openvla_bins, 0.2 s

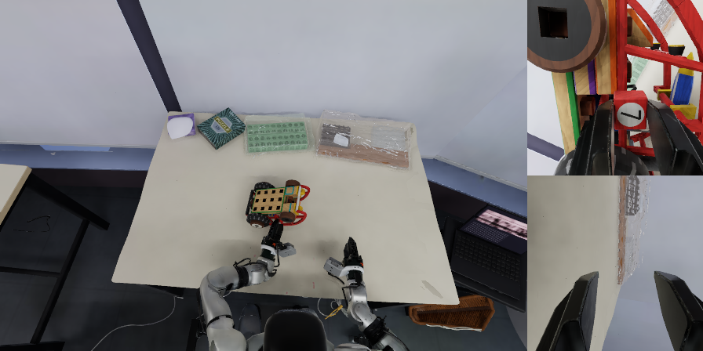R 290 230 932, 6 -75 66, 2 -66 -75, 40. L 54 166 967, 34 -87 37, 52 50 70, 22. Camera 1021, 0 -48 -88

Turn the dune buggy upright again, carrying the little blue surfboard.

128 128 128 128 128 128 125 119 124 126 123 149 117 21
